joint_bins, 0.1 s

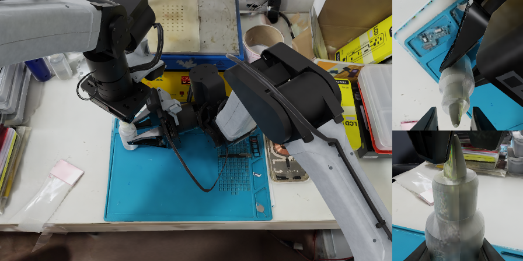R joints 32 160 79 61 -73 -19, 322 114 41, -28 96 -10, 96 28 0, 31. L joints -27 116 78 -52 0 8, 326 120 118, 0 1 -100, -56 -83 -1, 25. Camera -2 -3 697, 45 -2 -89, -1 -100 2

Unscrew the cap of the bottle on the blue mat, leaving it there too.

128 128 128 128 128 128 43 128 128 128 128 128 128 62
